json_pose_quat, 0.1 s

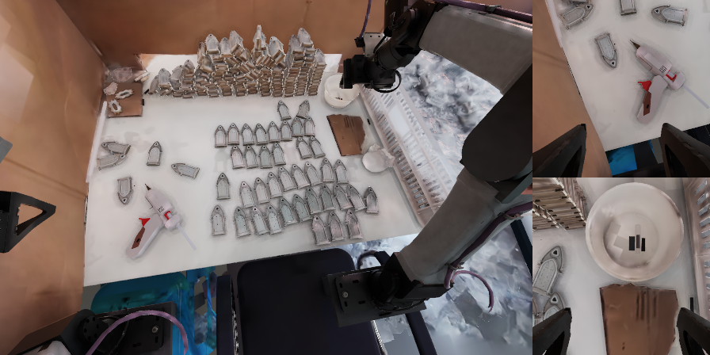R 499 -339 139, 44 -4 -90, -8 -100 0, 70. L 197 300 243, 40 -10 -91, -25 -97 0, 50. Camera 72 -1 548, 40 -12 -91, -15 -99 6
{"right": {"position": [0.499, -0.339, 0.139], "rotation": [0.009, 0.973, -0.037, 0.228], "gripper": 0.070}, "left": {"position": [0.197, 0.300, 0.243], "rotation": [0.026, 0.969, -0.123, 0.211], "gripper": 0.050}}

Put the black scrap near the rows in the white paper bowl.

{"right": {"position": [0.492, -0.338, 0.153], "rotation": [0.011, 0.973, -0.040, 0.229]}, "left": {"rotation": [0.026, 0.969, -0.123, 0.212]}}
